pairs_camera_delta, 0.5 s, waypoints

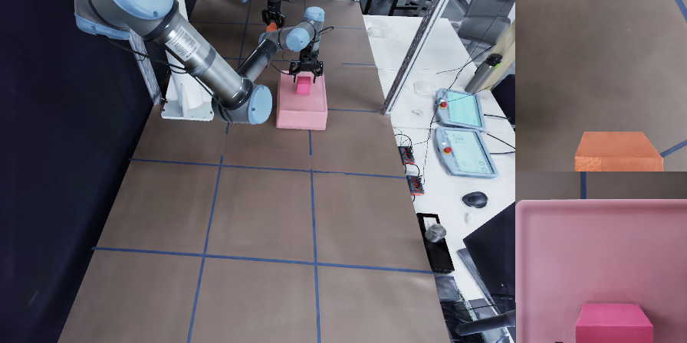R 217 -420 1350, 0 58 81, -100 -7 4, 87. L 87 -798 1628, 0 58 82, 85 43 -30, 58. Camera 1017, 0 -58 -82

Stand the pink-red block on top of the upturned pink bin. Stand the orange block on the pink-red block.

R: position x=+1 y=-27 z=-35 rotation rx=+0.3 ry=+0.0 rz=-0.3 grip=+1 | L: position x=+0 y=+0 z=+0 rotation rx=+0.0 ry=+0.0 rz=+0.0 grip=-41
